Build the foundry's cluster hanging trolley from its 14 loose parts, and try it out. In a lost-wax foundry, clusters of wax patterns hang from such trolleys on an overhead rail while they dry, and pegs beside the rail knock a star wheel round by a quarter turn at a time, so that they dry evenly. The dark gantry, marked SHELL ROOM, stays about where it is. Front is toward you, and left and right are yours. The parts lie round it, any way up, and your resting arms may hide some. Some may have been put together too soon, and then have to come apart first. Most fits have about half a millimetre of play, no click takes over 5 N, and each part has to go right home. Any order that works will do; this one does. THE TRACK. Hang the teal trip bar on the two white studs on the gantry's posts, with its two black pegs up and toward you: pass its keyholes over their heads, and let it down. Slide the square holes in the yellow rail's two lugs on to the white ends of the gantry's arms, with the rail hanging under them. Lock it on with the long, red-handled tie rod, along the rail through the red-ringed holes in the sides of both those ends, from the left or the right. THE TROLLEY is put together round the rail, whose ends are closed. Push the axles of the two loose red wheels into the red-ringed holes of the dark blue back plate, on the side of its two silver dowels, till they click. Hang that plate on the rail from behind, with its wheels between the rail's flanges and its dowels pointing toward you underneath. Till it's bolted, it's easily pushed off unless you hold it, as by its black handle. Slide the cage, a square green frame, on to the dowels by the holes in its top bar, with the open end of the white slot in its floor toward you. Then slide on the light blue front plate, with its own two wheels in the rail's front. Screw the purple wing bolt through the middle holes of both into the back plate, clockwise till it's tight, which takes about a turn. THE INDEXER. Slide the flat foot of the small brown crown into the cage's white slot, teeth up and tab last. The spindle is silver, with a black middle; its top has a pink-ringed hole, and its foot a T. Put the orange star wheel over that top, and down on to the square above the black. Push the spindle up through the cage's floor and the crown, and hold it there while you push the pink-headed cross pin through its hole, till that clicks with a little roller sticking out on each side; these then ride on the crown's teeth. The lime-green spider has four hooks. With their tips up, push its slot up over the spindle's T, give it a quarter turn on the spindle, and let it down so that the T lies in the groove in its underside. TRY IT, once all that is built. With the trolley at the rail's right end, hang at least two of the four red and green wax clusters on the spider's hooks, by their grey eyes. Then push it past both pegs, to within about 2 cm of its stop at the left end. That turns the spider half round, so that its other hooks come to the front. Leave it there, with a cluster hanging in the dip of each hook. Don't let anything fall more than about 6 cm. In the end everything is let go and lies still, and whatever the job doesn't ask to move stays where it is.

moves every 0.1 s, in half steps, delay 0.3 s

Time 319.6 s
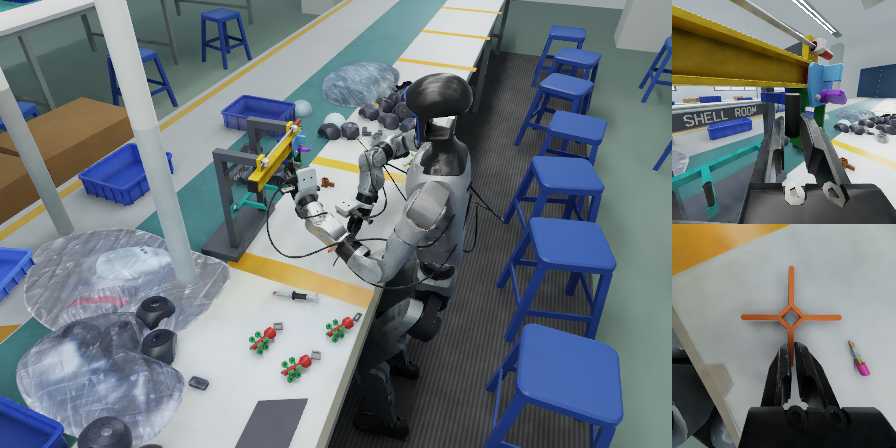C539 R510719503467588467432502573005e544670554 L468664515456468584588501547014e524693447

R500496488
R500496488
R499496492
R501496494
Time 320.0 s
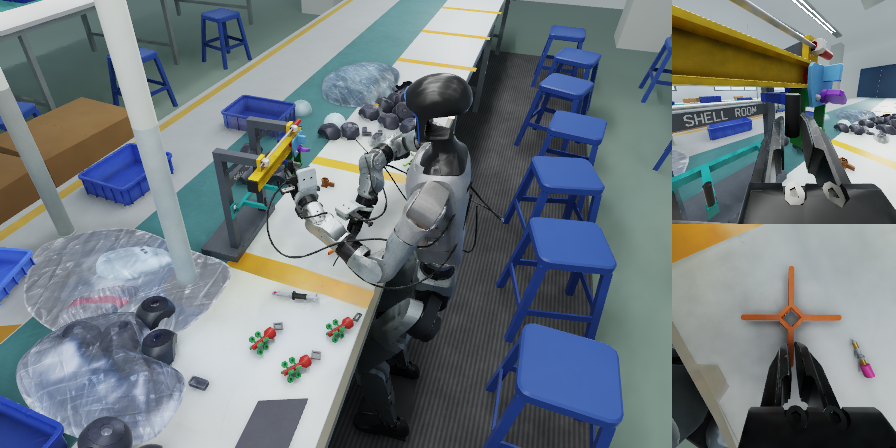C539 R510721503467588467431501573005e545670553 L468664515456468584588501547014e524693447

R501498496
hold
hold
hold
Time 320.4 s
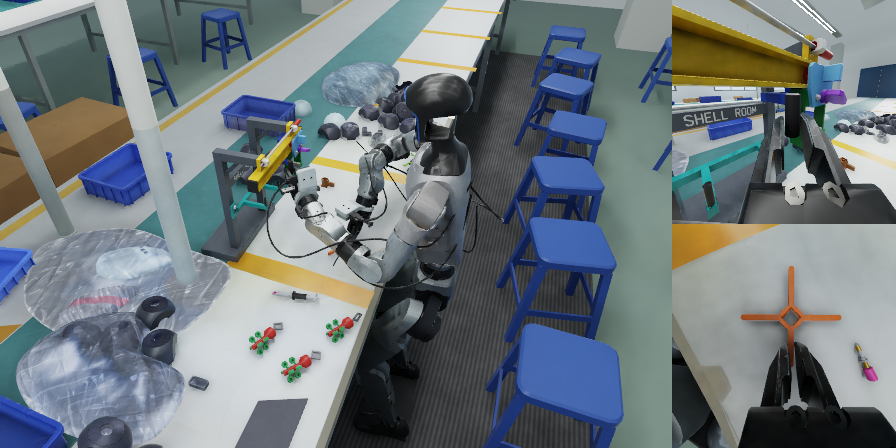C539 R510720502467588466431502572005e544671553 L468664515456468584588501547014e524693447

R500502500
R500506500502500502496
R500508500
R502510500
R502512502
R502512502
R502512502
